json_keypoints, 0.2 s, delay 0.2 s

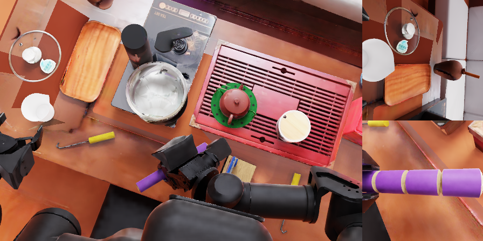R 185 86 99, -9 38 -92, -73 -66 -21, 29. L 245 496 121, 86 -10 -49, -12 -99 0, 103. Camera 156 37 1252, 15 3 -99, 21 -98 0
{"right": {"points": [195.0, 40.1, 209.5, 202.5, 102.2, 104.2, 166.8, 69.9, 94.1]}, "left": {"points": [141.4, 508.9, 179.7, 238.0, 435.3, 121.0, 252.4, 557.5, 120.4]}}

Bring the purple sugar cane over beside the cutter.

{"right": {"points": [191.5, 47.1, 196.4, 194.8, 86.5, 82.7, 181.0, 72.5, 79.2]}, "left": {"points": [141.6, 508.7, 179.9, 238.1, 435.0, 121.1, 252.4, 557.5, 120.4]}}
